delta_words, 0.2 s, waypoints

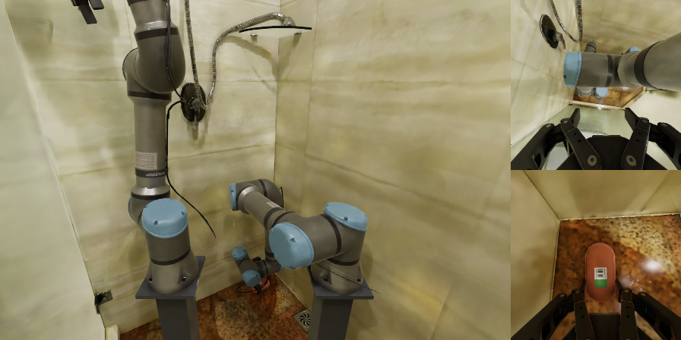R 15 1084 1002, 31 93 18, 50 0 -86, 53. L -354 -133 604, 28 96 7, 66 -15 -74, 87. Camera 1112, 0 35 94, 100 -1 0

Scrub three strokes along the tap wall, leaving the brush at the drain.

R right 3 down 1 tipright 1 close 40 L right 0 tipaway 0 open 1
